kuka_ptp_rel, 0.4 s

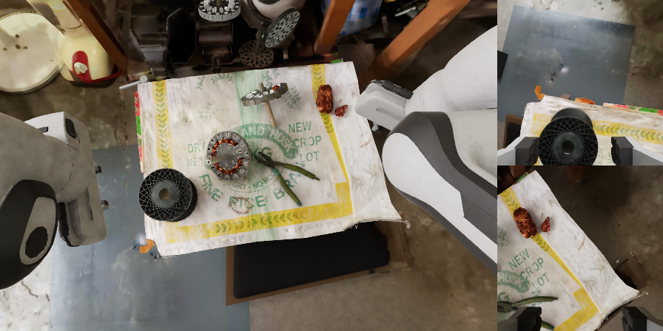R joints -3 14 5 -119 -2 132 78, 580 -279 228, -1 0 -100, -50 -87 0, 61. L joints 2 2 -6 -136 1 137 -64, 497 272 227, -1 1 -100, 97 26 -1, 56. Camera 415 3 753, 21 0 -98, -2 -100 0

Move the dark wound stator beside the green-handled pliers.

R: GRIP(62.8)
L: PTP_REL {A1 0.02, A2 -0.22, A3 0.28, A4 -0.06, A5 0.00, A6 -0.44, A7 0.52}
L: GRIP(59.3)
